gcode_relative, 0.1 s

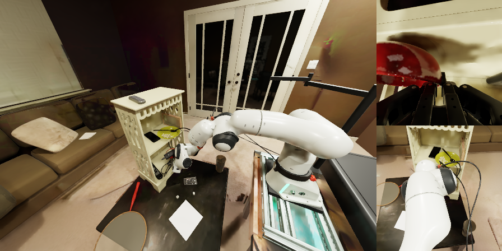R 768 -57 140, 71 -38 -59, 41 91 -10, 9. Camera 255 553 967, 40 -76 -51, -90 -44 -4

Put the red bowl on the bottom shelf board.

G91 G1 X1.7 Y-0.6 Z-2.1 A0.0 B0.0 C0.0 S0.5
